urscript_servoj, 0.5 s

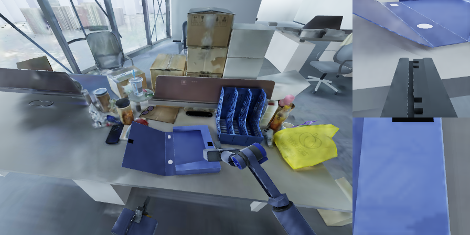R joints -49 81 63 -101 -1 74 25, 664 -202 92, 67 4 -74, 6 -100 1, 82. L joints 69 76 -25 -83 98 48 -114, 437 128 54, 95 -30 -9, -30 -95 1, 0. Base. Camera 214 0 741, 74 0 -67, 0 -100 0
servoj([-0.8540, 1.4133, 1.1034, -1.7559, -0.0223, 1.3002, 0.4435]) # right
rq_move(0) # right
servoj([1.2094, 1.3204, -0.4342, -1.4485, 1.7054, 0.8413, -1.9850]) # left
rq_move(255) # left
set_base([0.000, 0.000, 0.0000])

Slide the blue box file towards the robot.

servoj([-0.8587, 1.4195, 1.0979, -1.7159, -0.0256, 1.2599, 0.4429]) # right
servoj([1.1879, 1.3266, -0.4215, -1.3927, 1.7233, 0.8521, -2.0379]) # left
